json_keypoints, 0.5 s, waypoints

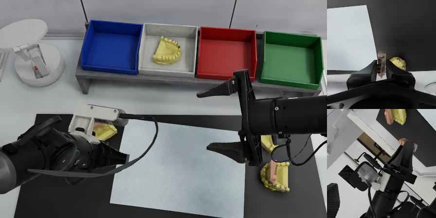R 273 -82 227, 21 84 -49, -75 -18 -64, 92. L 269 139 89, 32 -16 -93, 23 97 -8, 16. Camera 1 -1 770, 48 0 -88, -2 -100 -1
{"right": {"points": [247.3, -183.6, 285.7, 314.3, -71.9, 262.2, 230.7, -92.6, 191.1]}, "left": {"points": [230.1, 157.9, 201.5, 272.7, 156.4, 87.9, 264.5, 121.6, 91.0]}}

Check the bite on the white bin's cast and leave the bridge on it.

{"right": {"points": [247.2, -183.6, 285.7, 314.5, -71.9, 262.3, 230.4, -92.6, 190.9]}, "left": {"points": [224.0, 103.6, 222.8, 293.9, 28.3, 159.9, 284.6, 13.8, 170.2]}}
